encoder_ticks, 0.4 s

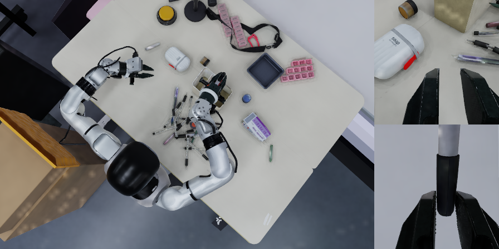R joints -112 -42 88 3 -50 -1 56, 425 -6 266, 91 11 -39, -9 99 7, 14. L joints -8 82 -3 1 -57 15 -50, 300 226 133, 55 -66 -51, -77 -64 1, 17. Camera 138 -98 1328, 8 8 -99, 63 -77 -1
777,1567,3048,2081,1479,2031,2685,14,1959,2979,2016,2064,1401,2219,1476,17

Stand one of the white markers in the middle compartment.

859,1551,3111,1962,1257,2169,2653,0,1959,2979,2016,2064,1401,2219,1476,17
